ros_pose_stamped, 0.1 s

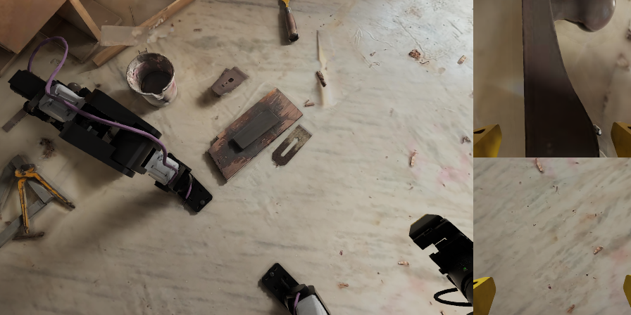R 278 -275 304, 49 1 -87, -1 -100 -1, 94. L -74 580 80, -2 42 -91, 100 5 0, 80. Camera 36 35 820, 16 16 -97, 71 -71 0
right_pose: {position: {x: 0.2776, y: -0.2747, z: 0.3039}, orientation: {x: -0.968, y: 0.005, z: -0.251, w: 0.004}}
right_gripper: {position: 0.0944}
left_pose: {position: {x: -0.0737, y: 0.5795, z: 0.0802}, orientation: {x: -0.675, y: -0.706, z: -0.147, w: 0.155}}
left_gripper: {position: 0.0803}

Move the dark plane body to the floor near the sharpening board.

left_pose: {position: {x: -0.0710, y: 0.5806, z: 0.0676}, orientation: {x: -0.678, y: -0.704, z: -0.146, w: 0.152}}
left_gripper: {position: 0.0791}
